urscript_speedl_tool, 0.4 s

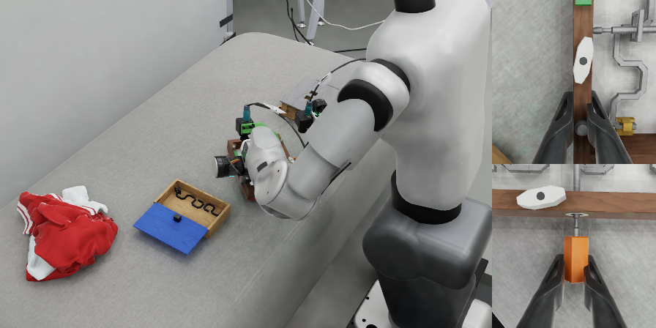R 125 887 1087, -60 79 -11, -32 -11 94, 12. L 6 874 1007, -20 88 43, 95 7 30, 9. Camera 895, 0 64 77, 100 -1 0

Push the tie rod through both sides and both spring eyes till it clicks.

speedl(in_tool([-0.004, 0.001, -0.004, -0.03, -0.04, 0.04]), a=5) # right
rq_move(255) # right
speedl(in_tool([0.000, 0.001, 0.000, 0.00, 0.00, 0.00]), a=5) # left
rq_move(255) # left
